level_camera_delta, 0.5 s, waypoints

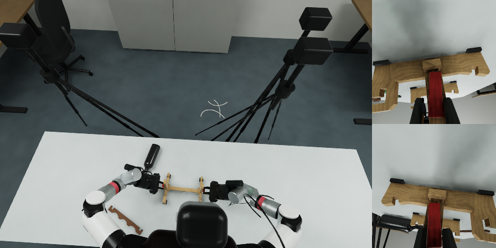R 136 1302 262, -47 86 18, -10 15 -98, 17. L -144 1306 294, 47 88 7, 11 -14 98, 17. Camera 1395, 1 87 50, 100 -1 0

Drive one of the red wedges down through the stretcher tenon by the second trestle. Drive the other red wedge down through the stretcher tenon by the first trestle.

R500507499499501499483 L501507498501499501483
